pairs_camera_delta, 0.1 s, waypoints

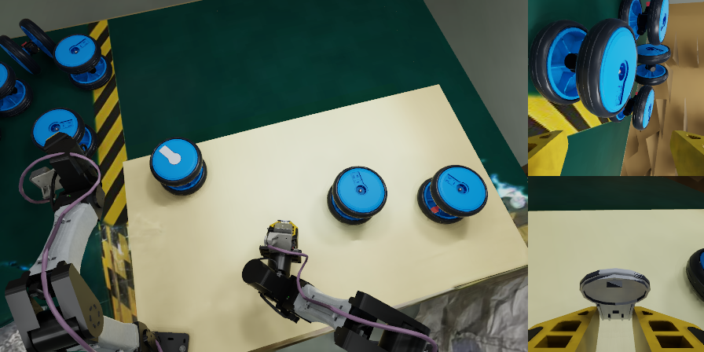R 55 131 901, 16 -80 59, 98 6 -19, 22. L -494 -64 864, -60 -47 65, -29 -63 -72, 67. Camera 956, 0 -36 -93

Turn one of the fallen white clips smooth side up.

R: position x=+11 y=+9 z=-16 rotation rx=+10.6 ry=-3.6 rz=+7.2 grip=-5 | L: position x=+1 y=-1 z=+0 rotation rx=-0.2 ry=+0.0 rz=+0.1 grip=+1
